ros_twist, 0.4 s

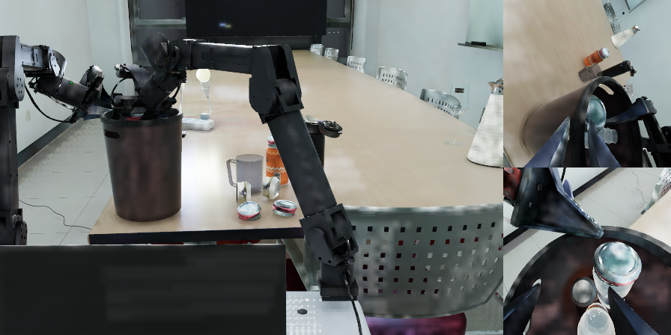R 372 139 237, 40 65 -65, 75 -64 -16, 76. L 438 190 244, 37 -80 -46, -41 -59 70, 19. Camera -854 -151 488, 96 0 -29, 0 -100 -1

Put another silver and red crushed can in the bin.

right_twist: {linear: {x: -0.007, y: -0.059, z: 0.092}, angular: {x: 0.06, y: -0.08, z: -0.10}}
right_gripper: {position: 0.077}
left_twist: {linear: {x: 0.000, y: 0.000, z: 0.000}, angular: {x: 0.00, y: 0.00, z: 0.00}}
left_gripper: {position: 0.015}
